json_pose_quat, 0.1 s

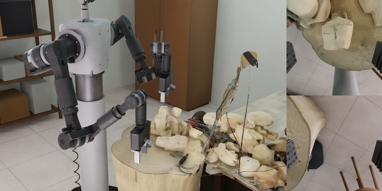R 480 -425 145, 0 0 -100, -1 -100 0, 80. L 447 53 252, -4 8 -100, 0 -100 -8, 80. Camera 948 -1675 914, -32 88 -34, 94 34 0
{"right": {"position": [0.480, -0.425, 0.145], "rotation": [0.000, 1.000, -0.005, -0.002], "gripper": 0.080}, "left": {"position": [0.447, 0.053, 0.252], "rotation": [0.040, -0.999, 0.001, 0.022], "gripper": 0.080}}

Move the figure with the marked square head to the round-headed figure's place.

{"right": {"position": [0.480, -0.422, 0.146], "rotation": [0.000, 1.000, -0.004, -0.002]}, "left": {"position": [0.444, 0.053, 0.232], "rotation": [0.045, -0.999, 0.005, 0.022]}}
